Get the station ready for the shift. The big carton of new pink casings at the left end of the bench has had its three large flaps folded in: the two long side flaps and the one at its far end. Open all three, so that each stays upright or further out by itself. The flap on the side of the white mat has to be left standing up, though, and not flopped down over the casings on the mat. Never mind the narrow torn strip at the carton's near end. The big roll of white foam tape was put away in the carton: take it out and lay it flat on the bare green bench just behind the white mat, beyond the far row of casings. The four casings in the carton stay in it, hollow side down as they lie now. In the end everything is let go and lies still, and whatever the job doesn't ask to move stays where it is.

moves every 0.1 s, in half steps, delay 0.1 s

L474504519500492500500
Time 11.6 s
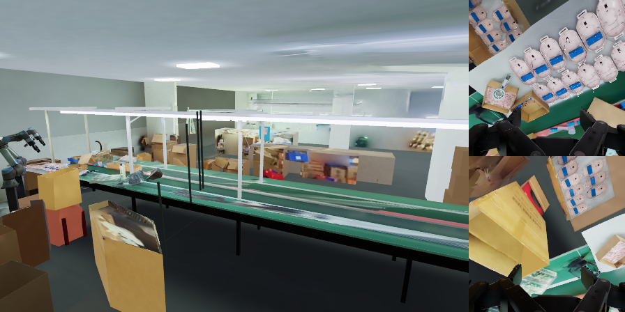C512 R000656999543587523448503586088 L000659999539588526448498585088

L450510535500484500500
L412518565497470500490
L394522576497464500490
L373524591497456500483
L369526593498454499492
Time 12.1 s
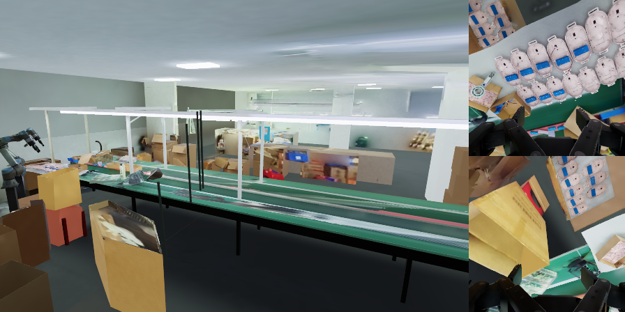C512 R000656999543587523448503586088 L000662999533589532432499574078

L367526596497452498486
L367528596496450499492
L367526596497450500486
L367528596497448500492
L367524596497448500486
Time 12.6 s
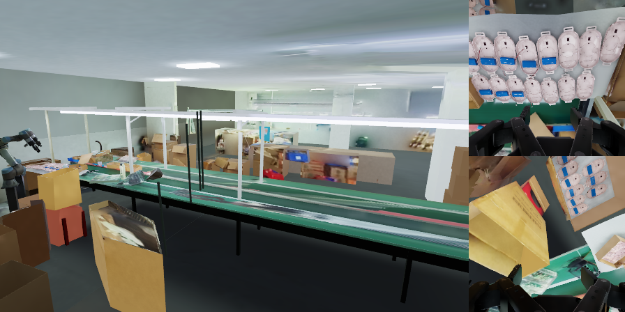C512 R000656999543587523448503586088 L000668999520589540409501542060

L367526596496446499492
L366524598496444499486
L364526597496444499492
L365524595497444500486
L365524595497446500492
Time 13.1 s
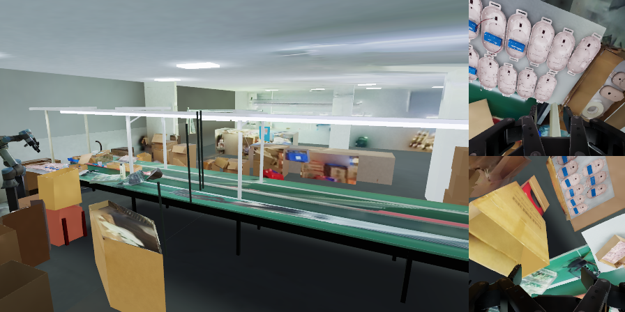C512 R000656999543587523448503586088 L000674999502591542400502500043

L367524596497446500486
L364524597496446499492
L365526595498446499486
L365526595498448499493
L368526595497448500486
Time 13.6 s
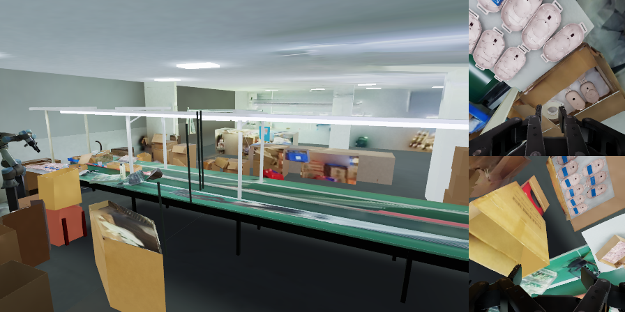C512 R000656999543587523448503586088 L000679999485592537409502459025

L367524596496450499492
L366526594496450499486
L366528594497452498493
L382526583497458500489
L395522575497464500494
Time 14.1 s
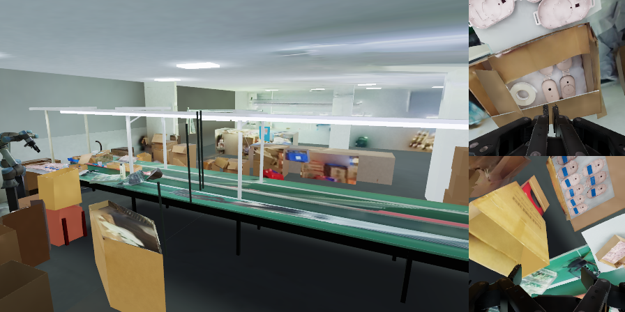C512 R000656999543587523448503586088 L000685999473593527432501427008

L422516554497476500492
L437512543498480499500
L469508519500490500500
L486504510
hold
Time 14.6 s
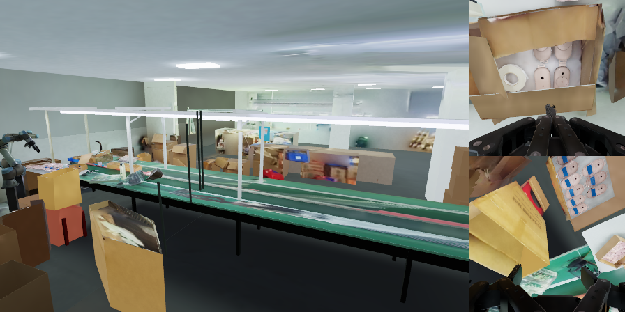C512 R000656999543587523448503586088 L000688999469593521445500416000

hold
hold
L495528507502500504500
L492558511504498508500
L483606520506494512500
L478632524507490515500
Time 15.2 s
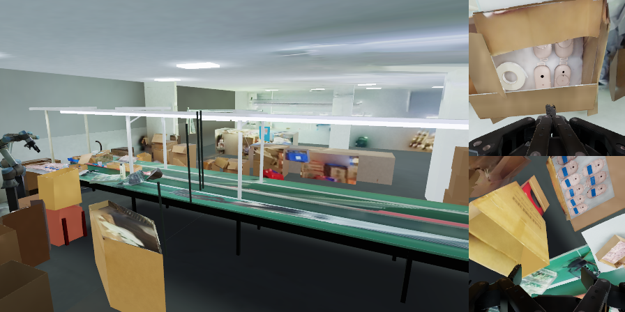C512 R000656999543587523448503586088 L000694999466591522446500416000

L474650526508490516500
L475652524507490517500
L474654526510492517500
L474654526509490519500
L469650527508492516500
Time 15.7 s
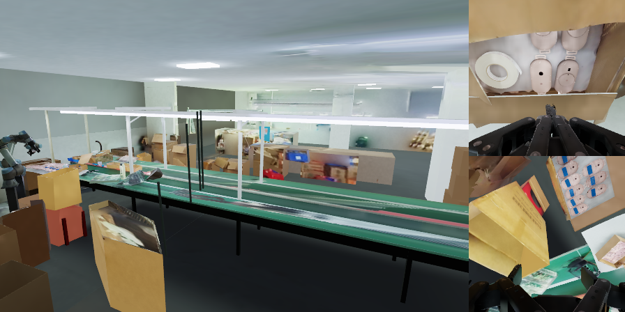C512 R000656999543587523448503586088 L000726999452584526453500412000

L466644527505492513500
L460628525504496508500
L456614523
L455592522
L458582521
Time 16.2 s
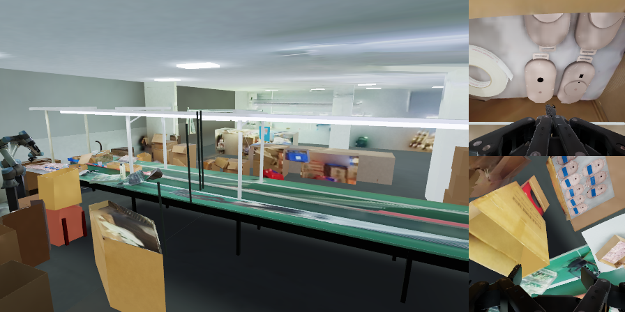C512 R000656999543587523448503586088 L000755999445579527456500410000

L459572520
L459572520
L457548519
L457524519
L472486512
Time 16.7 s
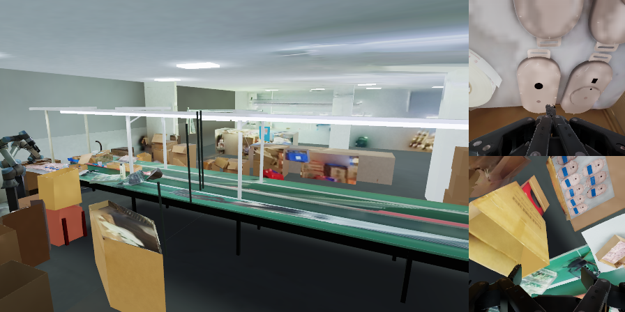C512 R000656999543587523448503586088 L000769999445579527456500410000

L488466503
L501448498
L503440500
L500434500
L498426503
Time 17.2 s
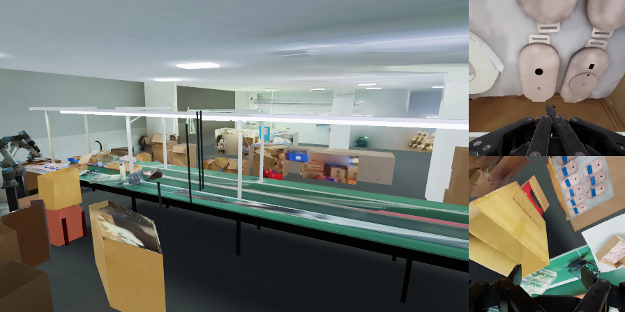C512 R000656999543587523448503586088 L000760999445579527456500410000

L483414513
L469408522500500503500
L451412531
L442420537
L431432544502500501500
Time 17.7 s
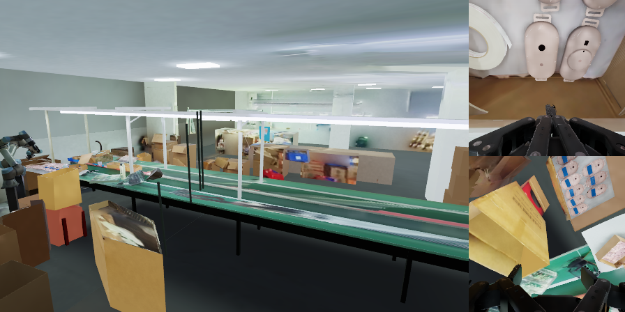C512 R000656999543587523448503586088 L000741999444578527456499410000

L427446546
L421462549500500503500
L417470551
L421492549
L426502545502500501500
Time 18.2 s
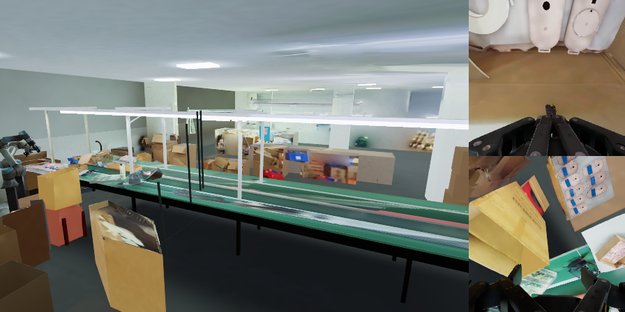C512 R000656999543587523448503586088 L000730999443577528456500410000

L440514536
L450512528
L473510513
L489508505
L501508498
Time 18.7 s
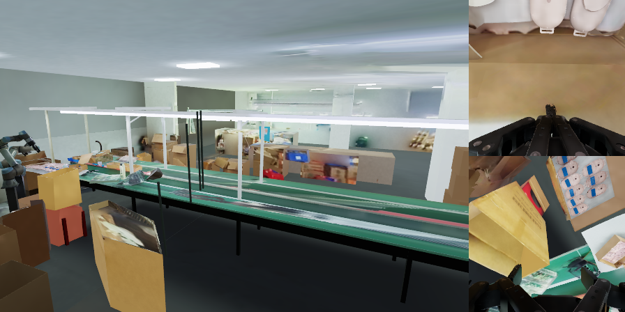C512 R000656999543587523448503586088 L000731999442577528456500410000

hold
L517506500500512500500
L536510498502524501500
L563514498503544502500
L574514499505556503500
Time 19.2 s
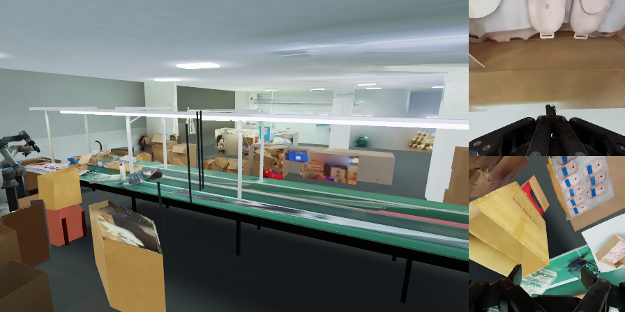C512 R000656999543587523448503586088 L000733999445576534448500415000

L584518499504564501500
L583518498504566501500
L581516497504566501500
L581518497505566503500
L582516495505564503500
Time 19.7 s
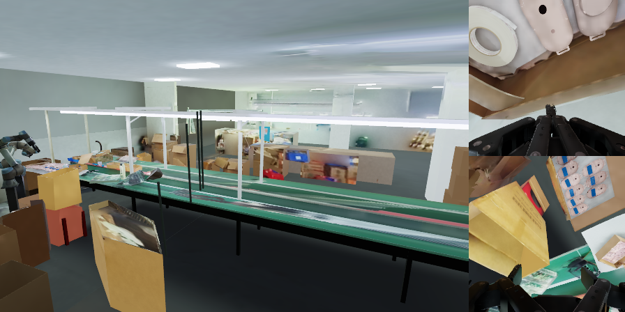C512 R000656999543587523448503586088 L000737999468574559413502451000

L581518494506566502500
L581516494504566501500
L581518494504566501500
L586526497503564502500
L586532497504566501500
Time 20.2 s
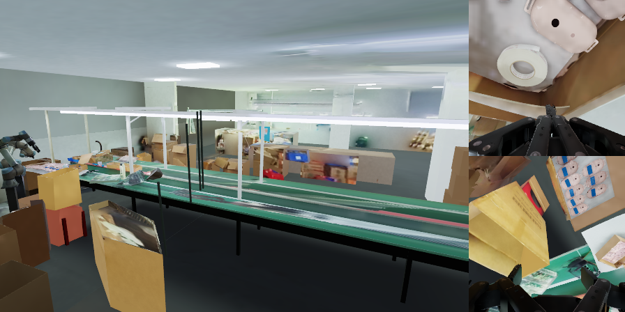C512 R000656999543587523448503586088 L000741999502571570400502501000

L589550510504562501500
L589560520504556501500
L572574534503536502500
L554576541502522501500
L533574543500508500500
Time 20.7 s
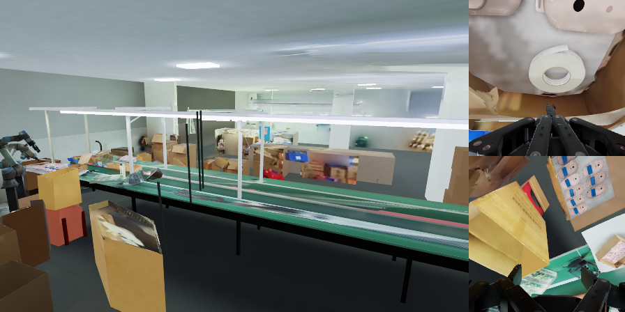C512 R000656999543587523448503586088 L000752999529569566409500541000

L527570541
L523562544
L523558546
L521528540
L518506530
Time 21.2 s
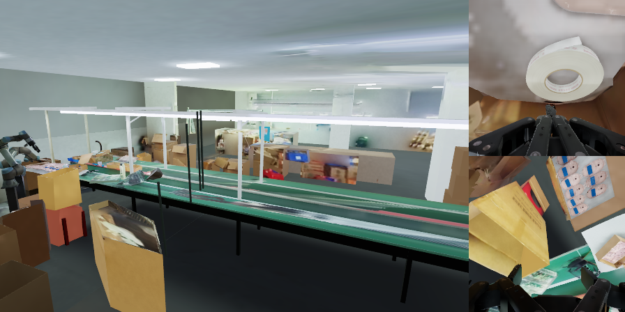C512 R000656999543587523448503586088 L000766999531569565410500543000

L508472516
L504462505
L500446497
L501436496
L513428507503500500500
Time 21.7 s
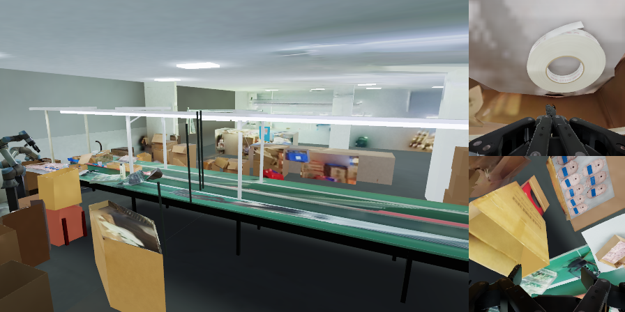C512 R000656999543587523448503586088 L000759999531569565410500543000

L524424517504500498500
L542426538508500496500
L553428550509500494500
L563442560512500494500
L569458562511500495500
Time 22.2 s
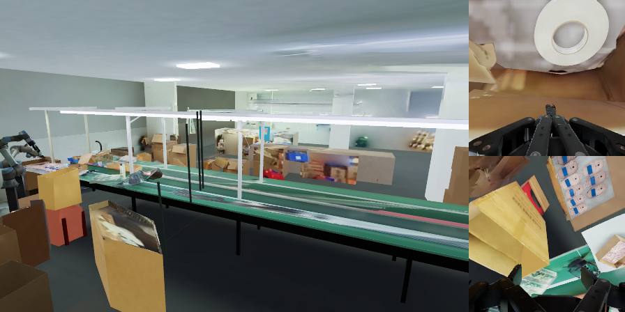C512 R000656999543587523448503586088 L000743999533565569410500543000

L572472564512500494500
L574474565512500494500
L571486563512500494500
L568494559512500494500
L555504547511500495500
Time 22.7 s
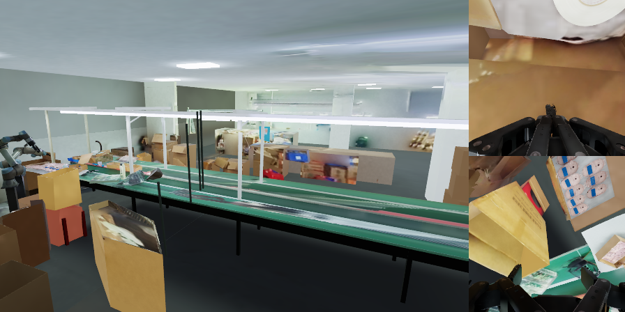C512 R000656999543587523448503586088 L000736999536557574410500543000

L543506536508500496500
L522506518
L509504509
L500504500
L498504499
